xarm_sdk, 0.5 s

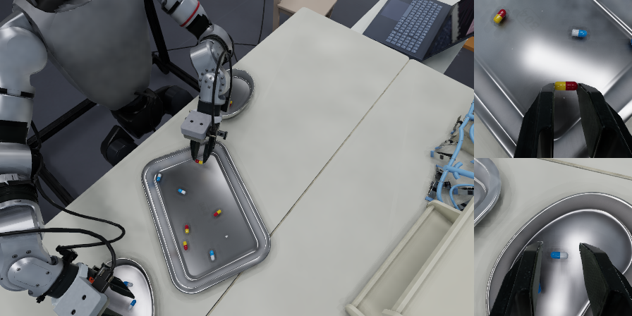R 369 -321 50, 68 13 -72, 19 -98 0, 30. L 275 -27 48, 25 -64 -73, -93 -36 0, 18. Camera 503 -177 563, -28 35 -89, 77 64 1
right.set_servo_cartesian([369.2, -321.3, 50.5, 179.9, -43.9, 10.8])
right.set_gripper_position(315)
left.set_servo_cartesian([274.6, -27.2, 48.0, 179.9, -43.4, -68.6])
left.set_gripper_position(186)

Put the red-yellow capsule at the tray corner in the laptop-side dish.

right.set_servo_cartesian([358.5, -301.2, 52.8, 180.2, -44.1, 13.2])
right.set_gripper_position(212)
left.set_servo_cartesian([268.4, -6.3, 51.7, 179.8, -43.4, -68.7])
left.set_gripper_position(132)
